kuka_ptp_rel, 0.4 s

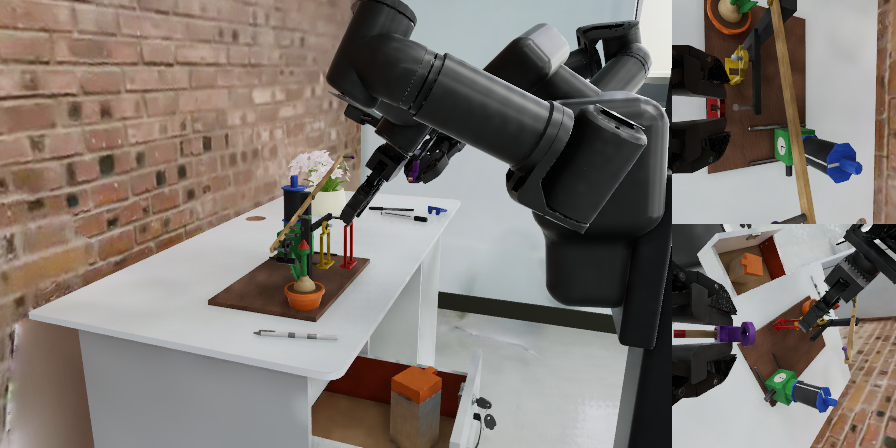R joints -50 -131 53 -137 -83 6 44, 320 -278 192, 40 68 -61, 86 -50 0, 18. L joints 58 165 74 -124 168 -22 78, 406 -64 143, 55 0 -83, 1 -100 0, 22. Camera 55 958 423, 34 -90 -27, -94 -35 0

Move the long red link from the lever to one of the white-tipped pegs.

R: GRIP(0.0)
L: PTP_REL {A1 0.11, A2 -0.80, A3 -0.46, A4 0.66, A5 -0.65, A6 0.97, A7 -1.10}
L: GRIP(0.0)
